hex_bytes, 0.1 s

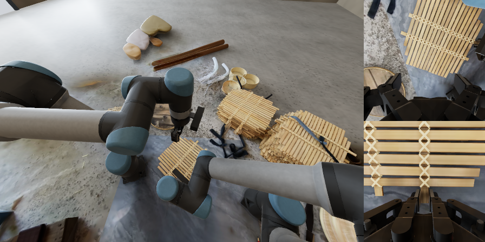R -50 740 17, 1 100 0, 75 -1 -67, 14. L -8 479 246, 0 100 -1, -36 -1 -93, 85. Camera 792, 0 84 54, 100 1 0

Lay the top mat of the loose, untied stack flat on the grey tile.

7EE80084D800800800FFF800800800800800800004
